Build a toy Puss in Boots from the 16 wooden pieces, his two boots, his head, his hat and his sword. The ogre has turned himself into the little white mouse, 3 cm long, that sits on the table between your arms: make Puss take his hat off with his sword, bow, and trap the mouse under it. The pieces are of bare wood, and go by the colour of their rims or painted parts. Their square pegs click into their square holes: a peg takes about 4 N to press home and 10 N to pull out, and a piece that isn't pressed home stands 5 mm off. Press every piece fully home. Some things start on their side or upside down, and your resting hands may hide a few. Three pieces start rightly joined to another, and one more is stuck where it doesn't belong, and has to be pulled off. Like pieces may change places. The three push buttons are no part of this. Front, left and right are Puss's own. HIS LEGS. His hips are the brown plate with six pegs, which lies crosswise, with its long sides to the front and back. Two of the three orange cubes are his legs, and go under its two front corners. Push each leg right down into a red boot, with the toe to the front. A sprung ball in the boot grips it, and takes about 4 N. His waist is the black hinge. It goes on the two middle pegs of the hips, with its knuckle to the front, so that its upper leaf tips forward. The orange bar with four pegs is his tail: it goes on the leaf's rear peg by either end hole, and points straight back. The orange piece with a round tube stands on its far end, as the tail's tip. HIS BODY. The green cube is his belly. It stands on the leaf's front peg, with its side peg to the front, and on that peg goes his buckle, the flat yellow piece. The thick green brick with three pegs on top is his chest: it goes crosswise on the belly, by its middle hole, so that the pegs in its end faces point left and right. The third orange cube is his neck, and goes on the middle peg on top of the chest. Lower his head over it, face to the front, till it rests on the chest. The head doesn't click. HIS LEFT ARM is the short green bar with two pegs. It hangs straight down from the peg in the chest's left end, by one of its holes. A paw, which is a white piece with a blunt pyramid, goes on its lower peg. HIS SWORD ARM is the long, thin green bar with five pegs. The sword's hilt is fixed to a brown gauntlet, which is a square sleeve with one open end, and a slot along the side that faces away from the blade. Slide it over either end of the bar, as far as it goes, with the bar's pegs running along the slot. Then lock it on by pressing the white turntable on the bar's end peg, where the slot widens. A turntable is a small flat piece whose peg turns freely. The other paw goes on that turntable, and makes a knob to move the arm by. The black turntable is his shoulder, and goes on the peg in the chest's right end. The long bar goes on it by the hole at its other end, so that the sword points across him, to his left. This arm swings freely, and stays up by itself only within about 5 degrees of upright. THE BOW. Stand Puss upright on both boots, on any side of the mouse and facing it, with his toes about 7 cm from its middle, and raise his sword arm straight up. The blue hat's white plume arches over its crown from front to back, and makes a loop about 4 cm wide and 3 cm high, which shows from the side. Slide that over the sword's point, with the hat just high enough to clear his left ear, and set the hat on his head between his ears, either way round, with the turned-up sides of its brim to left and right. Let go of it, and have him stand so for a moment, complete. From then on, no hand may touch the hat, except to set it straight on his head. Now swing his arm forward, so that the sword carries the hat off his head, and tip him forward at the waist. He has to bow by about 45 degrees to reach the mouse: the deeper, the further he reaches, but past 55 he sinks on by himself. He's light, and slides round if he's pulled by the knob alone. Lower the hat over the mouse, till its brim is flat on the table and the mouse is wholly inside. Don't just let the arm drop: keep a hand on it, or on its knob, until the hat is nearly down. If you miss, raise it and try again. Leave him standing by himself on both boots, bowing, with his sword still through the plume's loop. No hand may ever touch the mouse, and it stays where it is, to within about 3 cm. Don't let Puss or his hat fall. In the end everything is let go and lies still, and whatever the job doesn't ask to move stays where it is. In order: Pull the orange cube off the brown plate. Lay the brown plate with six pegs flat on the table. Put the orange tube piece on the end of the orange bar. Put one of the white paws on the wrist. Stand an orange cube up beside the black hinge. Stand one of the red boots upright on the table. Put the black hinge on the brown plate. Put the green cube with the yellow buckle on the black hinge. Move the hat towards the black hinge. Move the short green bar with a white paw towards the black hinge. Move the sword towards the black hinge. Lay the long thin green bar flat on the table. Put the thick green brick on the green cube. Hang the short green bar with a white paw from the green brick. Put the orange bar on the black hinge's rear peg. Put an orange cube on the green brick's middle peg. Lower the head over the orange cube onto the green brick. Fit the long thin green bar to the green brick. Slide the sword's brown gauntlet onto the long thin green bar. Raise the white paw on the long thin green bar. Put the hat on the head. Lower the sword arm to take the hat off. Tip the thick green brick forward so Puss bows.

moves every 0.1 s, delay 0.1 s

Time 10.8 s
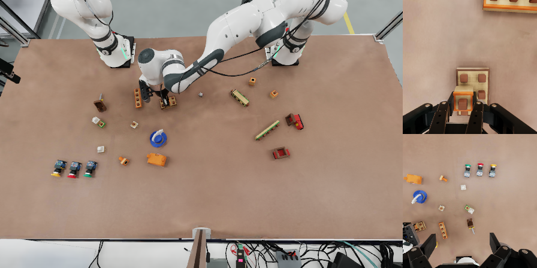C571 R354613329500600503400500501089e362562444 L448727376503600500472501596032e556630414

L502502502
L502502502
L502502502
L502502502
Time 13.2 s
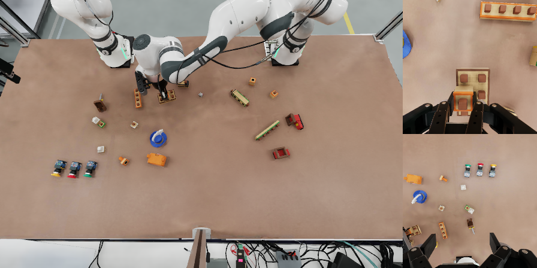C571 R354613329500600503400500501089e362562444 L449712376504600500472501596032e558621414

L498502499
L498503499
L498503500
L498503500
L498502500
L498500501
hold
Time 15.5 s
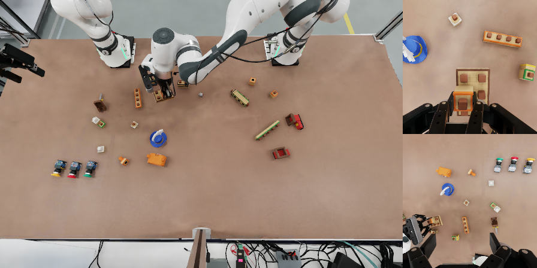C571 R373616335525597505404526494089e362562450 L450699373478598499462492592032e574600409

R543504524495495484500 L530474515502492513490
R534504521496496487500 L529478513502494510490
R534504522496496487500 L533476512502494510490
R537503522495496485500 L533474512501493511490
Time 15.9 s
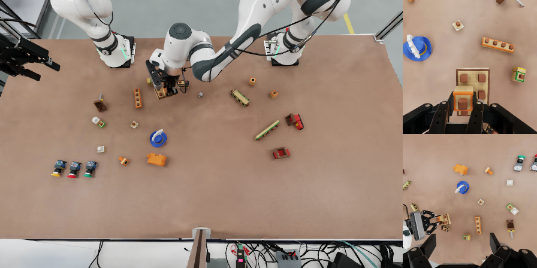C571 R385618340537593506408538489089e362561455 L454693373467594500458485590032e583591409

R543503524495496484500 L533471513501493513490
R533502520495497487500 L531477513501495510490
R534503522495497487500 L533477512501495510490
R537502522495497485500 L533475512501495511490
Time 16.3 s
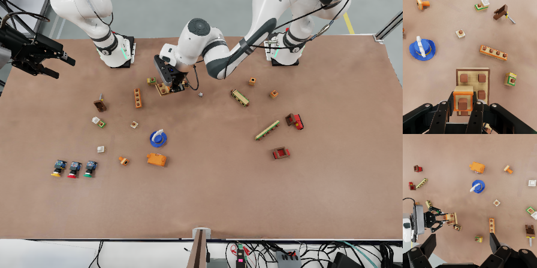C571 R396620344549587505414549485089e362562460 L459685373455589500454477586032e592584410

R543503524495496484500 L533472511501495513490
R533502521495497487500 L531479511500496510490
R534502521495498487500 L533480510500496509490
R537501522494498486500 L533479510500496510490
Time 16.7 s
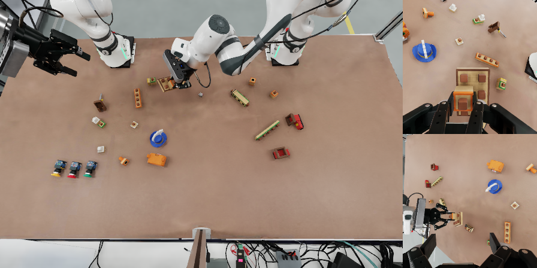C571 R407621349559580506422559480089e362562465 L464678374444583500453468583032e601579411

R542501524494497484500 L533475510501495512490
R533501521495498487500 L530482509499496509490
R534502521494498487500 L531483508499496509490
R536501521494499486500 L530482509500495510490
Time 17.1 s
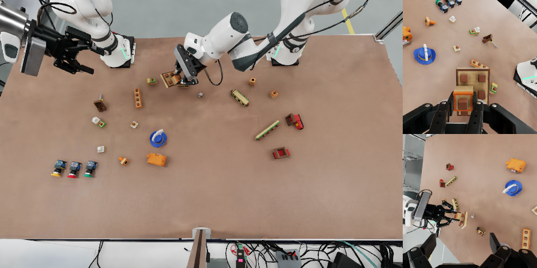C571 R418623354569572506431568476089e360563469 L470670374434575500454459579032e611576411

R542502523493498484500 L530478510501495512490
R533501520494499488500 L525484510501496510490
R534502521494499488500 L523484510502497511490
R536500521494499486500 L520481511503497513490
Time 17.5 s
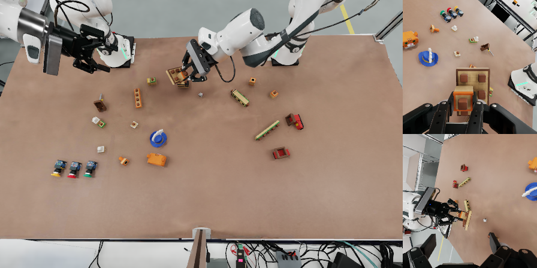C571 R429624358578562505441576472089e359563472 L477664373427569497454454576032e621575411

R541500523493499484500 L520476512504497516490
R532501520494499488500 L517480512503498514490
R532502520494500488500 L518479512504499515490
R535500520494500487500 L518476513505499516490
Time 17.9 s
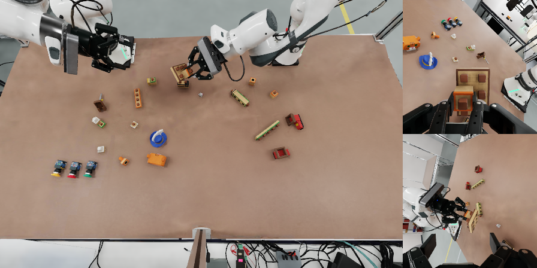C571 R441626363586551505453582468089e358564474 L482659373420560496456446572032e631578407

R540500522493500485500 L519472514505499517490
R531500519494500488500 L516475515503499515490
R531501519494500488500 L517473516503500515490
R534499519493500486500 L518471516504500516490
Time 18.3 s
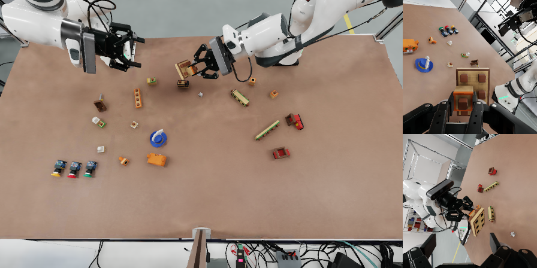C571 R452627368592540505465586464089e357564474 L486653372413550496461437567032e641584402

R539500520493500484500 L520467517504499518490
R529502516494501488500 L517472516502500515490
R530504514494501488500 L518469517503500517490
R532503511494501487500 L518467517503501518490
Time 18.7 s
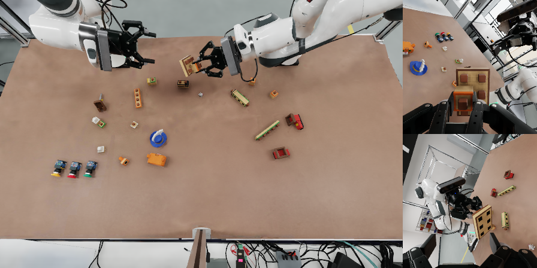C571 R462627374597526504478588459089e356564473 L490648372408540496467429562032e650592397

R535503511494500486500 L518465517503500518490
R528506508496500490500 L516469518502501516490
R526506505496500490500 L515469518502501516490
R523503503496501489500 L514470518501501515490
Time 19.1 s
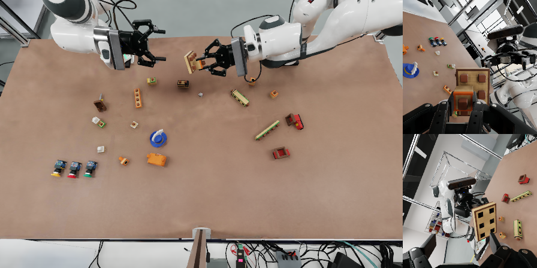C571 R471628377599514503488588455089e357563470 L494644372404528497475422558032e657602393

R521500503496501489500 L513470517501500515490
R519501504496500490500 L513473517500500514490
R516500504497500491500 L512476516500500512490
R514499504497500492500 L511478516499501511490
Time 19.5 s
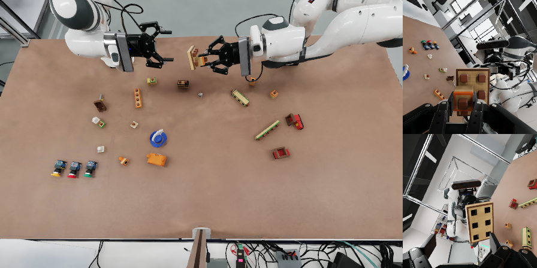C571 R476629378600505502497588452089e359562465 L495639373402519497482418554032e662610390

R510498502498500494500 L510477515500500513490
R506498502498500496500 L509476514501500516490
R504497501499500497500 L508475515503500518490
R503495500499501497500 L506475516502500517490
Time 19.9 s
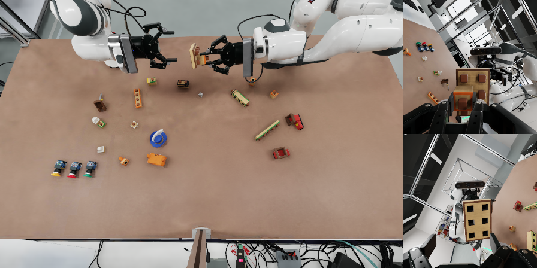C571 R478630378600502503499587451089e361562463 L497638372401511497488415551032e664619388

R503495500 L505476517501500514490
R503496500 L504477517499500511490
R503498501 L504478516498500508490
R502499502 L504480515497500506490
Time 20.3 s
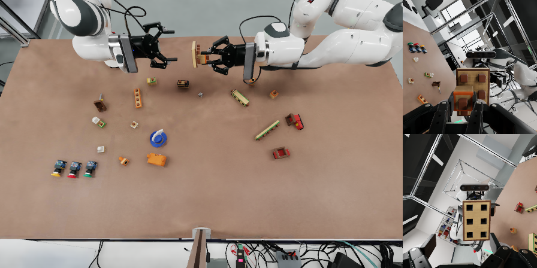C571 R478629378600500502501587450089e361562463 L497637373400503497496412548032e665629385

L505481515496500505490
L504484514497500504490
L503488510
L503492505
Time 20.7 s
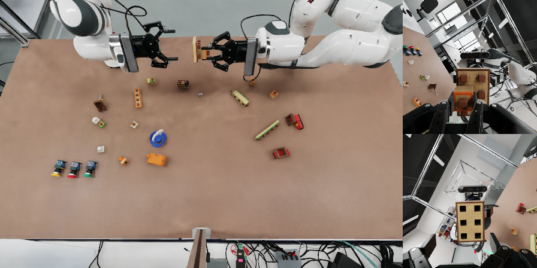C571 R479629379600500502501587450089e361562463 L497633376400500497499414551032e665631385

L502496501
L502499498
L501500498
L501501498
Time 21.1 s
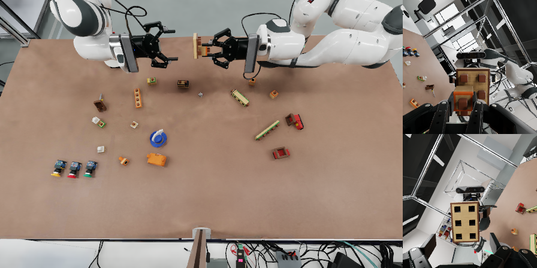C571 R479629379600500502501587450089e361562463 L497632377400499497500414551032e665631385

L501501498
L501501498
hold
hold
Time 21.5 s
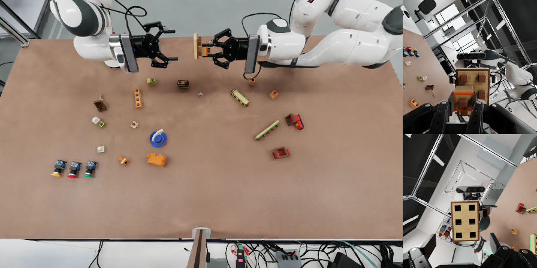C571 R479629379600500502501587450089e361562463 L498632376400498497500414551032e665631385

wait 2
L499501501
R513500498500499501500 L499502501
R524499497
R532499496499499501500
R534501494
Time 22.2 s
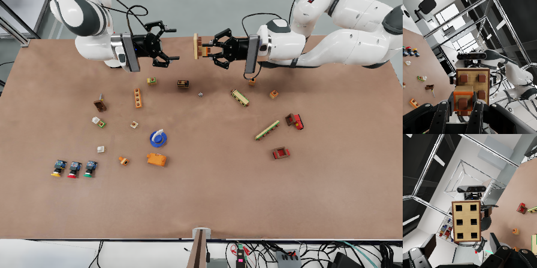C571 R482628380600499503502587450089e362562462 L498632377400498497500414551032e666631385

R529503491499500503500
R524504491
R520503491
R518502492
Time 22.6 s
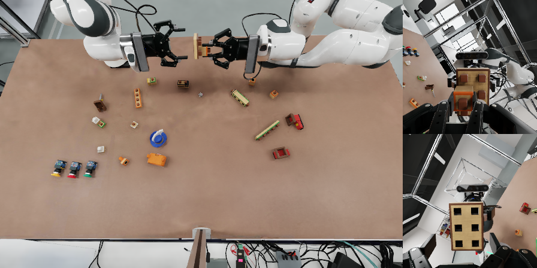C571 R489628379600499504502587450089e365562458 L498632377400499497500414551032e666631385

R516501493
R516501493
R515501493
R515501493
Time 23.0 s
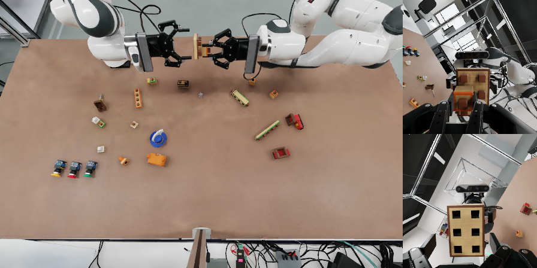C571 R492628379600500504502587450089e366562457 L498632377400499497500414551032e666631385

R513502493
R510502493
R508502493
R506502493
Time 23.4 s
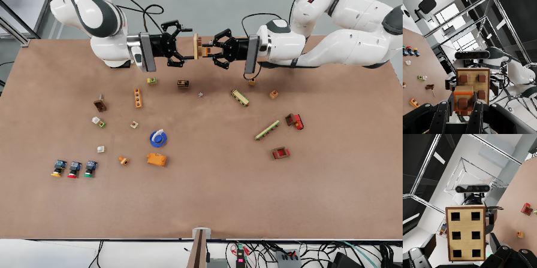C571 R494628379600500504502587450089e367562456 L498632377400499497500414551032e666631385

R505501494
R505500495
R504500497
R502500498
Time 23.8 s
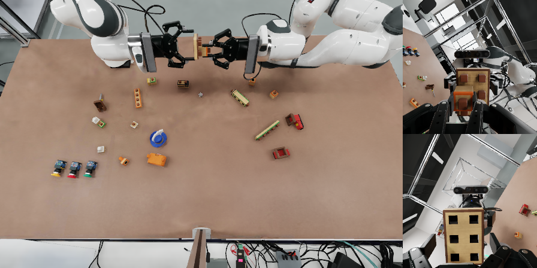C571 R495628378600501503500586449089e367562455 L498632377400499497500414551032e666631385

hold
hold
hold
hold
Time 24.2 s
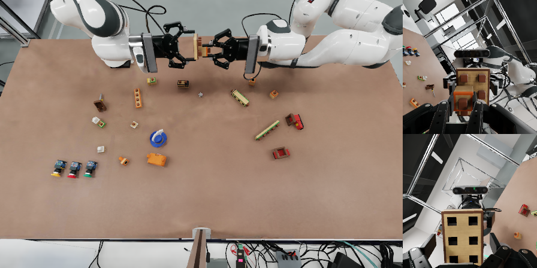C571 R496629378600501503500586449089e368562454 L498632376400499497500414551032e666631385

hold
R499500500500500500460
R499500500500500500460
R499500500500500500460
R499500500500500500460
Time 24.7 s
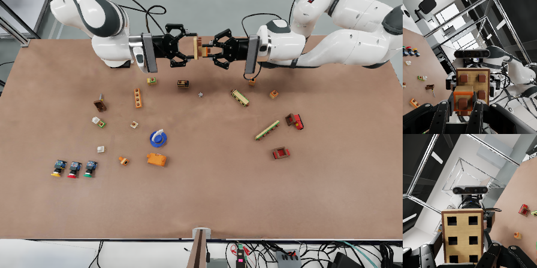C571 R496629377600502503500586449064e368562454 L498632376400499497500414551032e666631385

R499499501500499499460
R499499501500499499460
R499499501500499499460
hold
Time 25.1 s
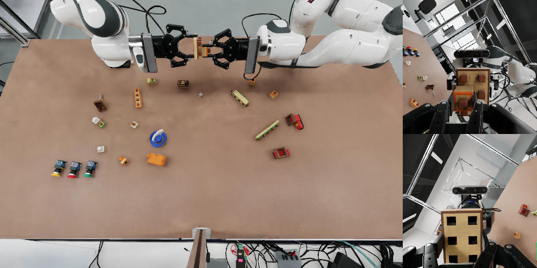C571 R495629377600502503500586449064e368562454 L498632376400499497500414551032e666631385

hold
hold
hold
hold
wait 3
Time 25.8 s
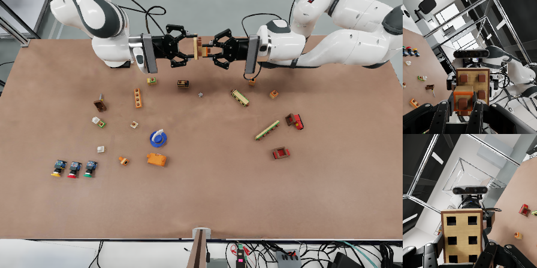C571 R495629377600501503501586450064e368562454 L498632376400499497500414551032e666631385

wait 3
R494500501 L502500500
R489500500 L504500500
R484500500 L507500500
R481500498 L509500499
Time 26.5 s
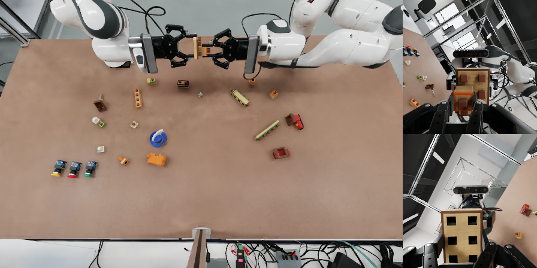C571 R495629378600500504502586450064e368562454 L497632377400499498500414551032e666631385

R480500497 L510500497
R478500496 L512500496
R475499495 L513499496
R472499495 L515499496
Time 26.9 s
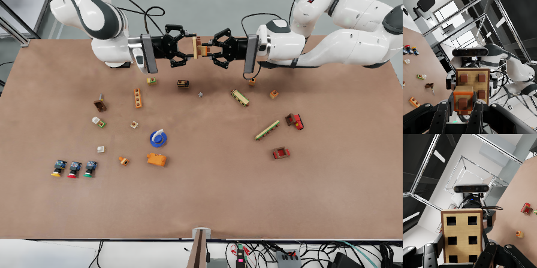C571 R495629379600500506503586449064e368562454 L497632378400499499500414551032e666631385

R470499494501503501490 L516499495
R468499494501503501490 L518499494
R468499493501504501490 L518499494501497501490
R469499493501504501490 L518499493501497501490
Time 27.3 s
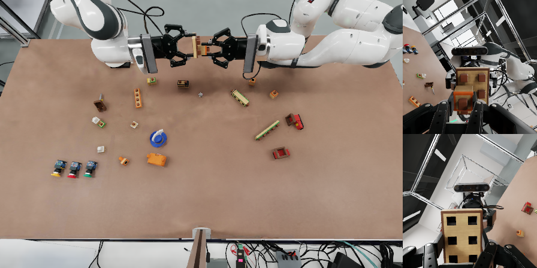C571 R494629379600500507504586449064e368562454 L497632378400500500500414551032e666631385

R469499492501504501490 L518499492501497501490
R469499492501504501490 L518499492501497501490
R469499492501504501490 L519499492501496501490
R469499492501504501490 L519499492501496501490
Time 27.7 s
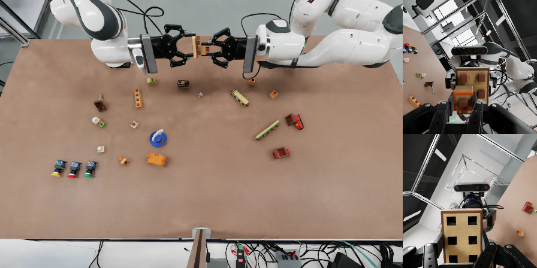C571 R494629379600500507504586449064e368562454 L497632378400500500500414551032e666630385

R469499492501504501490 L519499492501496501490
R469499492501504501490 L519499492501496501490
R469499492501504501490 L519499492501496501490
R470499492501504501490 L519499492501496501490
R470499492501504501490 L519499492501496501490
R470499492501504501490 L519499492501496501490
R470499491501504501490 L519499492501496501490
R500500500500500500490 L500500500500500500490
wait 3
R494500500 L502500500500499498490
R488500499 L505500500500497496490
R483500499 L507500500500501498490
R479500499 L510500499500504500490
R478501498 L512501498500505502490
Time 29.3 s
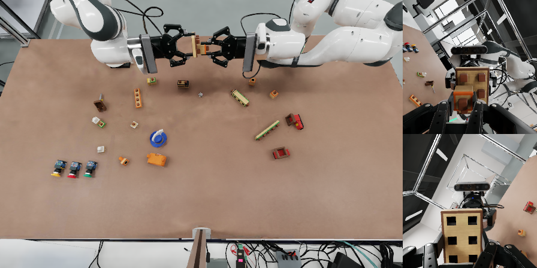C571 R493629380600499508505586449064e368562454 L496632379400502502499414552032e665628386

R476500497 L514500497500501504490
R475499497 L517498497501496506490
R472498497 L518498497501493508490
R472498496 L519498497502492508490
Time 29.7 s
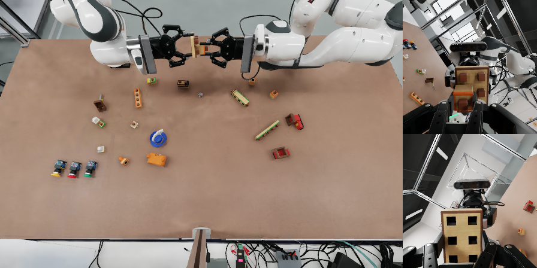C571 R493629380600499509506586449064e368562454 L495633380400503504500415553032e665628386

R469498496 L520498496502495505490
R467498495501503500490 L522497495502497503490
R467497494501503501490 L523497494502498502490
R468497493501504501490 L523497493502498502490
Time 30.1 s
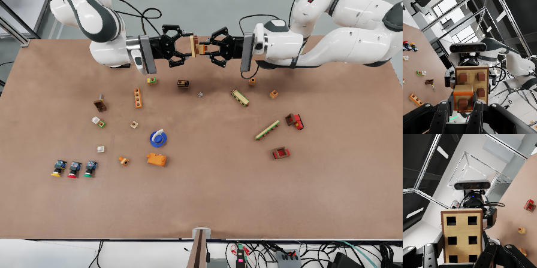C571 R492630381599499510506586449064e368562454 L495633380400502503500415553032e664628385

R468497493501504501490 L523497493502497502490
R469497493501504501490 L524497493502497503490
R469497493501504501490 L524497493502497503490
R469497493501504501490 L524497493502497503490
R469497493501504501490 L524497493502497503490
R469497493501504501490 L524497493502497503490
R469497493501504501490 L524497493502497503490
R469497493501504501490 L524497493502497503490
R469497493501504501490 L524497493502497503490
R469497493501504501490 L524497493502497503490
R469497493501504501490 L524497493502497503490
R500500500500500500490 L500500500500500500490
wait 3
R493500500 L503500500500498497490
R486500499 L505500500500496494490
R480500499 L508500500500501497490
